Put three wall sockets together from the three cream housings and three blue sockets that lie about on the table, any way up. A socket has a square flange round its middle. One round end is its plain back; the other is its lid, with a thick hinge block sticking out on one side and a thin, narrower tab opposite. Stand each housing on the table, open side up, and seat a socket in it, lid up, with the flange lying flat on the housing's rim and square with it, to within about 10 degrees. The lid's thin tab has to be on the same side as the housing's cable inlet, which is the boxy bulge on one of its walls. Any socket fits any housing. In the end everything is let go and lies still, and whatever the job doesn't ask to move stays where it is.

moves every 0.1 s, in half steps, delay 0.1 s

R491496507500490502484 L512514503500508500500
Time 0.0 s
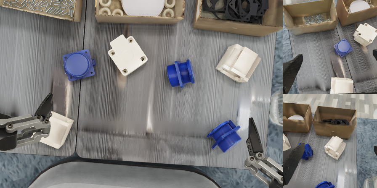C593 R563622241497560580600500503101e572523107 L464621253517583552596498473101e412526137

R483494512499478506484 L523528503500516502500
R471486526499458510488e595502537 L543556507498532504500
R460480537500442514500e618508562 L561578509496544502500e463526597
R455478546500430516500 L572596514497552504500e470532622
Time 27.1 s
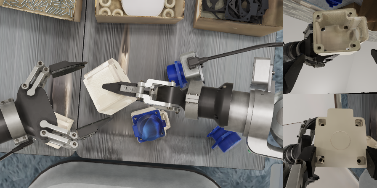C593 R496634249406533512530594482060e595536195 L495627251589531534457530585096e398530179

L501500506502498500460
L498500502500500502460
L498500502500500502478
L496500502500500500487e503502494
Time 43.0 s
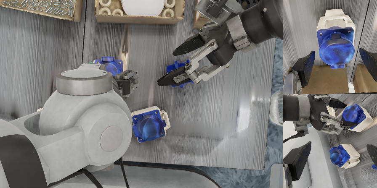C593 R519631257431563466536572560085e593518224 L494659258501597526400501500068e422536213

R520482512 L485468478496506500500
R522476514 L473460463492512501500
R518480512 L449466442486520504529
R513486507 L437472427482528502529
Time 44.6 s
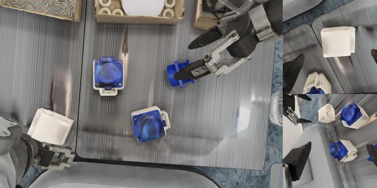C593 R524626259431564466536571560085e597515225 L464652227501600500408500540097e397519213

hold
hold
hold
hold
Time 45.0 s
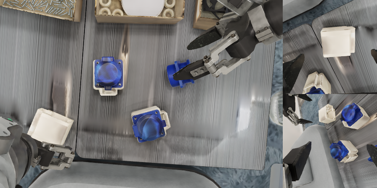C593 R524627259431564466536572560085e597515225 L464653227501600501408500540097e397519213

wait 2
R494506499 L500510504
R487512495 L499520508
R481518490 L493538511
R478524486 L491552511
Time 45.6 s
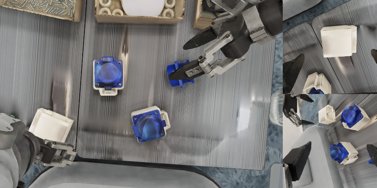C593 R522628259431564466536571560085e595515225 L465655228501600500408501540097e398520213

R482520488 L491552505
R487514491 L492546499e527516511
R496508498 L494532497e520510512
L494518501
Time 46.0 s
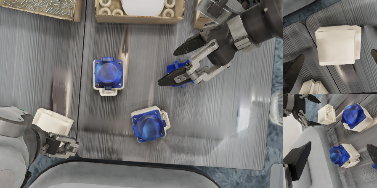C593 R519631257431564466536571560085e593517225 L464664229501600501408501540097e403524214

L496508502500500502460
L498502502500500502460
L498500500500500502460
L498500500500500500478
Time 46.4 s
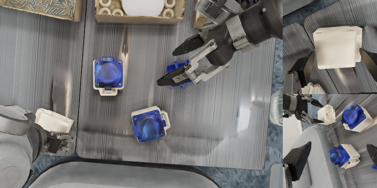C593 R518631257431564466536571560085e592518225 L464666229500600500408500540064e404524215

L498500500500500500487
L498500500500500500487
L498490500500500502487
L498480500
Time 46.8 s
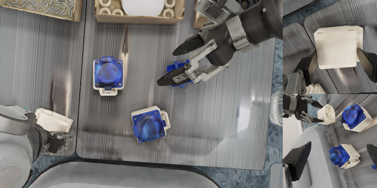C593 R519631257431564466536571560085e592518225 L464666229501600500408500540060e404525215

L515454508506504497490
L526432515513508494490
L555412524523516491490
L576404527529522490490e481476510
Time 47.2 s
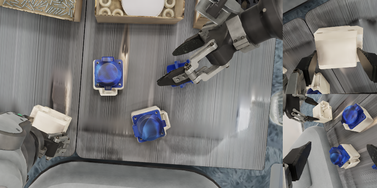C593 R519631257431564466536571560085e592518225 L466656232501600508410497544060e400521215

L601416532539530485490
L609430539546536484490
L619452536548538484490
L628468539550540484490
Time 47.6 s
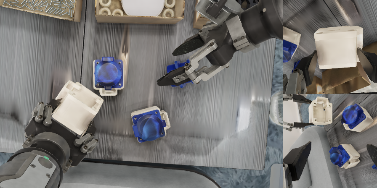C593 R519631257431564466536571560085e592518225 L485640242515592537421488561060e401520217

L607480536545534489490
L584488530539528491490
L555494522527520493490
L529500511516512496490
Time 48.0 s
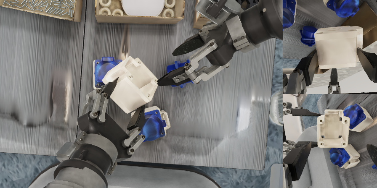C593 R519631257431564466536571560085e592518225 L507635249534574558435474571060e409526219

L511502507506504499490
L506500501
hold
hold
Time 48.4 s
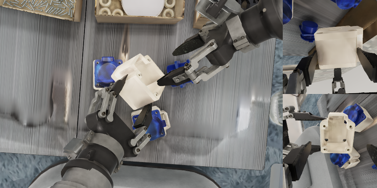C593 R519631257431564466536571560085e592518225 L509635250536571560437471572060e411527220

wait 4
R493508495502498500500
R487516490
R474530481500498498500
R463540476
R463538476
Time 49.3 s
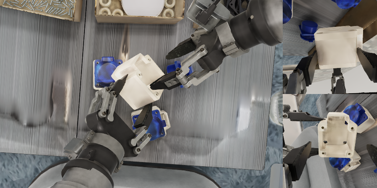C593 R515635255431564466536571561085e589520224 L509635250536571560437471572060e411527220

R471534479
R484524488
R491514493
R498508498500498498461
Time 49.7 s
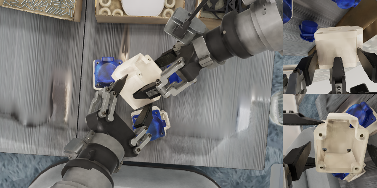C593 R509640251431564466536571560085e583524223 L509635250536571560437471572060e411527220

R500504498500498498461
R500502498500498500471
R502504500500500498487
R502504500500500498487 L500500500500500500518
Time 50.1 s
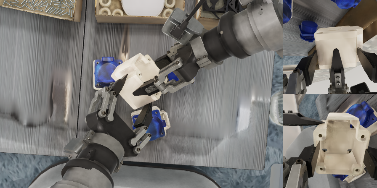C593 R509641251431564465535571560060e582524223 L509635250536571560437471572060e411527220

R502504500502500498487 L500500500500500500518
R515506494508490497490 L498494496500500500514
R525506489512478497490 L495490491500500500505
R549516486525460491490 L488482483
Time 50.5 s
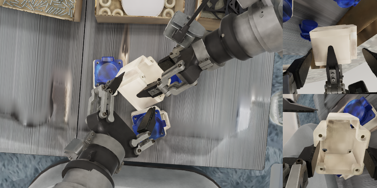C593 R510642250433566465535569563060e583524223 L509634250536571560437471572076e411527220

R568524482537444488490 L483480478
R585526474543432485490 L487484477
R591528469546426484490e556458509 L490488481
R589530465546424484490e557460503 L492496487
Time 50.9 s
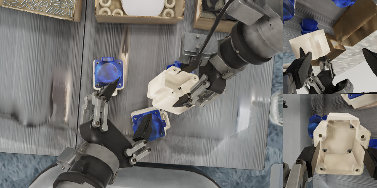C593 R525648247455581462512548587060e588518227 L507630248536571561437471572077e408525219

R580528462545426487490 L493502491
R580536460544424485490 L495504495
R584546458544426485490 L495504495
R572550459537436488490 L495504495
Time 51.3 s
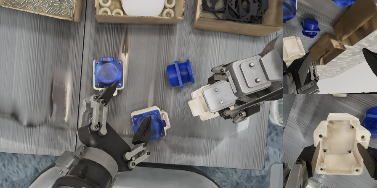C593 R546656243486596478465516592060e598510228 L507629247536571560437471572077e408525219

R562550460529446489490 L496502497
R541536475519464492490 L496502498
R523524477511480495490e504514485
R505510493506492499490e507510489
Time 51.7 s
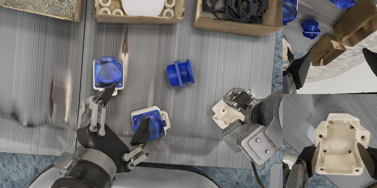C593 R561667237500600499431501573060e600509227 L507630246536571560437471572077e407525219

R497502492
R494498501
R496498500
R494498501
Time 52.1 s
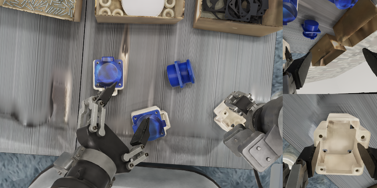C593 R562668236500600500430500571060e600511226 L507630246536571560437471572077e407525219

R496500502
hold
hold
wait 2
R500504498500498500507
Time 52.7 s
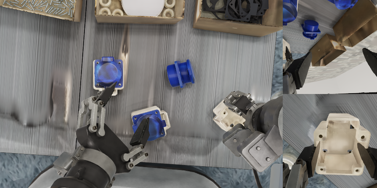C593 R561667236500600500430500571060e600510226 L506630246536571560437471572077e407525219

R500510498
R501518494
R503524492
R503522494
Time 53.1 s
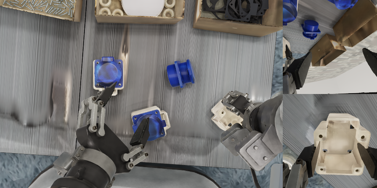C593 R561669236499600500429499571060e599512226 L506630246536571560437471572077e407525219

R502520498
R502514500
R502508498
R502504498498500500517
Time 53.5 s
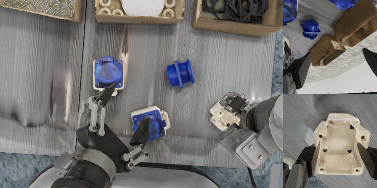C593 R561673235500600500429500571060e597515225 L506630246536571560437471572077e407525219

R500504498498500500517
R502502498500500498513
hold
R500500496
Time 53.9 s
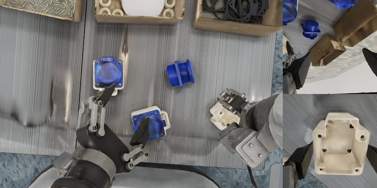C593 R561673236500600500429500571076e596515225 L506630246536571560437471572077e407525219

hold
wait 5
R502488500
R502474500
R501452508502490502500
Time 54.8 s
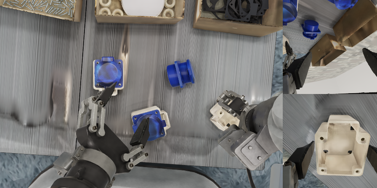C593 R561672235500600500429501571076e597513225 L506630246536571560437471572077e407525219

R495436511506478501500
R490428515512456503500
R482428516517438504500
R484440520521424504500
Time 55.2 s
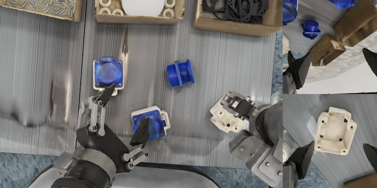C593 R560660238499600507414496551076e601504230 L506630246536571560437471572077e407525219

R484450520522416501500
R484468520522414501500e485464528
R484482522522414501500e481476522
R490498519522416501500
